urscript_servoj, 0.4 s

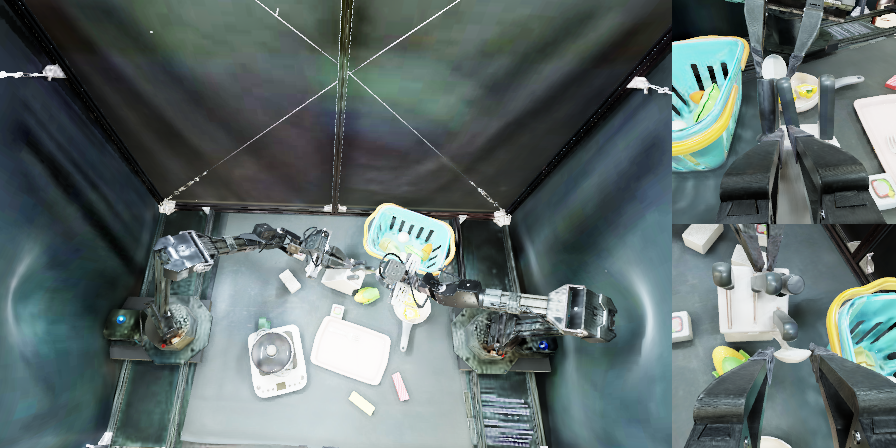R joints -18 -20 54 108 -15 -113, 162 -137 153, 45 65 -61, 88 -42 22, 26. L joints 38 23 20 73 -56 -43, 183 -44 145, -27 -93 -23, -96 29 -4, 2. Camera -212 12 1258, 43 -1 -90, 3 -100 3
servoj([-0.3219, -0.3495, 0.9413, 1.8765, -0.2555, -1.9682]) # right
rq_move(148) # right
servoj([0.6645, 0.4049, 0.3475, 1.2773, -0.9705, -0.7422]) # left
rq_move(247) # left

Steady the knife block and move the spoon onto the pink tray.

servoj([-0.3208, -0.3633, 0.9469, 1.9659, -0.2701, -2.0378]) # right
rq_move(177) # right
servoj([0.6631, 0.4295, 0.3749, 1.3070, -0.9534, -0.7340]) # left
